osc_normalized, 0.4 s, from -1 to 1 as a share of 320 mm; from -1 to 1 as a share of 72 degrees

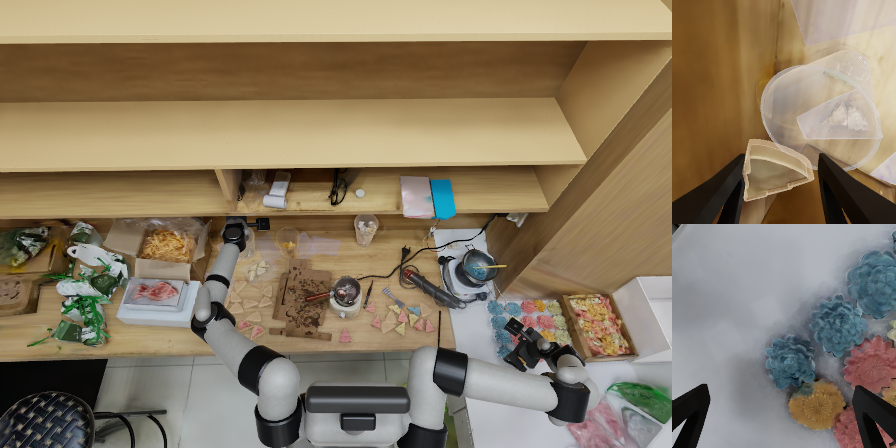R 237 -549 83, 23 24 -94, 71 -71 -1, 89. L 632 382 177, 44 16 -88, -88 -12 -46, 45. Camera -114 45 1346, 55 -1 -83, 0 -100 1

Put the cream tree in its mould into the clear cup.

[0.000, 0.000, 0.000, 0.000, 0.000, 0.000, -0.98, 0.002, -0.005, -0.020, -0.005, 0.024, -0.001, 0.12]
